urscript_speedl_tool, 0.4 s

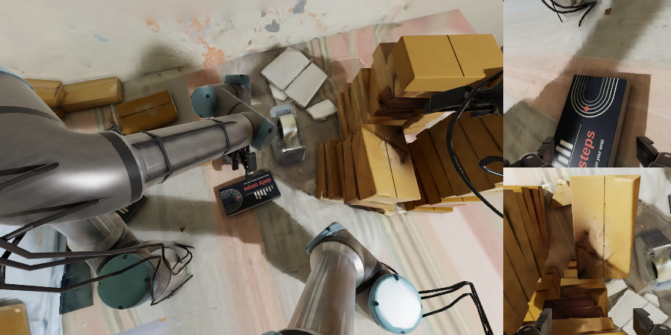R 383 364 266, 1 90 44, -100 -3 8, 87. L -54 699 255, 0 75 -66, -55 55 63, 87. Camera 761, -3 93 37, 100 3 0

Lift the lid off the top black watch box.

speedl(in_tool([0.000, 0.000, 0.000, 0.00, 0.00, 0.00]), a=5) # right
rq_move(2) # right
speedl(in_tool([-0.013, 0.017, 0.007, -0.06, -0.22, -0.84]), a=5) # left
rq_move(0) # left
